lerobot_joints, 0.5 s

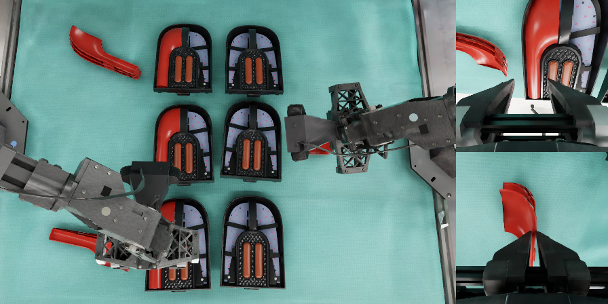R joints 6 -6 50 -20 47 14, 26 -222 55, 25 2 -97, 96 11 25, 5. L joints -25 18 10 -13 63 -109, -206 109 82, -17 10 -98, 1 -99 -10, 45. Camera -192 -10 791, 23 -1 -97, 1 -100 1
{"right_j1.pos": 6.3, "right_j2.pos": -5.6, "right_j3.pos": 50.4, "right_j4.pos": -19.5, "right_j5.pos": 47.4, "right_j6.pos": 13.8, "right_grip.pos": 7, "left_j1.pos": -24.6, "left_j2.pos": 18.2, "left_j3.pos": 10.3, "left_j4.pos": -12.9, "left_j5.pos": 63.1, "left_j6.pos": -109.3, "left_grip.pos": 68}

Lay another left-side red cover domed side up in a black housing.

{"right_j1.pos": 6.4, "right_j2.pos": -6.8, "right_j3.pos": 49.0, "right_j4.pos": -18.9, "right_j5.pos": 48.7, "right_j6.pos": 12.8, "right_grip.pos": 0, "left_j1.pos": -24.6, "left_j2.pos": 16.6, "left_j3.pos": 9.5, "left_j4.pos": -12.5, "left_j5.pos": 64.6, "left_j6.pos": -109.9, "left_grip.pos": 70}
